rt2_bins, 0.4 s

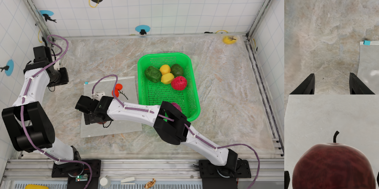R 235 223 43, 37 26 -89, 26 -95 -17, 95. L 365 396 143, 44 11 -89, 23 -97 0, 34. Camera -177 -10 947, 50 4 -87, 1 -100 -4

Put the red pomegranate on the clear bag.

0 134 85 195 117 123 153 1 128 128 128 128 128 128 165
